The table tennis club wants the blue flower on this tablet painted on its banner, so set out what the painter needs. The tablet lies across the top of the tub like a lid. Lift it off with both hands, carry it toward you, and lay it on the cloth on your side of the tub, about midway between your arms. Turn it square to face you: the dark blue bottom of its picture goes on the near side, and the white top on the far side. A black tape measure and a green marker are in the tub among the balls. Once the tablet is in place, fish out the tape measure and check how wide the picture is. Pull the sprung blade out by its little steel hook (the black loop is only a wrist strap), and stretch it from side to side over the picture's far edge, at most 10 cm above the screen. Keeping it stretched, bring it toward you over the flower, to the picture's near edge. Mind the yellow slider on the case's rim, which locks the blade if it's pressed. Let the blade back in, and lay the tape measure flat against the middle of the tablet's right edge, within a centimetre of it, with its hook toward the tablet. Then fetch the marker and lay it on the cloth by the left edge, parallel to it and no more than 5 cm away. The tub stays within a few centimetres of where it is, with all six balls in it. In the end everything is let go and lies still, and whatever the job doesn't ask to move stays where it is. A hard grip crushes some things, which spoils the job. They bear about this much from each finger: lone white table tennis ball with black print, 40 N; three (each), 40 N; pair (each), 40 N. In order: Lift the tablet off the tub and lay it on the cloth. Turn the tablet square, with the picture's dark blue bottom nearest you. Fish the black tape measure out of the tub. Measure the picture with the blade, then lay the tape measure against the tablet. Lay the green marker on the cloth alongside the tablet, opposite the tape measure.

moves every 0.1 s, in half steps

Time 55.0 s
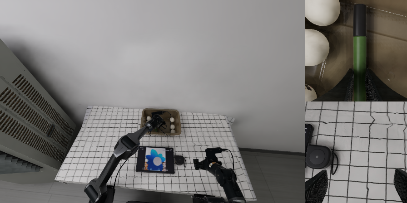C550 R576702307494586551599501510081 L509732380496595532598497520014

L498420502
L474386498505494492500
L449364492509490487500
L422368474511486487500
L407382459511488489500
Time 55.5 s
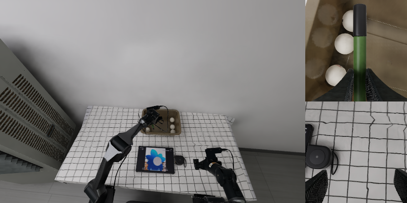C550 R576702307494586551599501510081 L500711375498594534597493524014

L404424429510492497500
L407456411508498503500
L416494396505504510500
L428520391503512514500
L441540386501520514500
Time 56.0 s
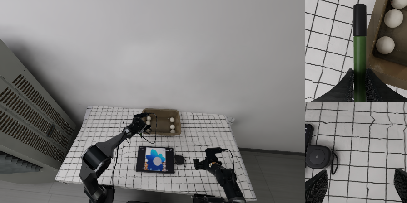C550 R576702307494586551599501510081 L480707353493594534597499523014

L451550383501524514500
L459554383501528508500
L465556382500530504500
L473556382500532494500
L479554377501532486500
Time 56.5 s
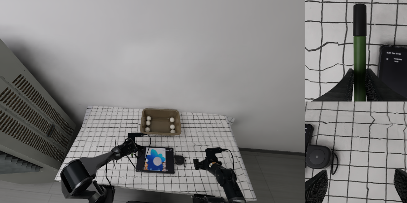C550 R576702307494586551599501510081 L469719326494595532600505504014

L494558418501522486500
L505562462503512490500
L514556495505504492500
L514552503504504494500
L512542503
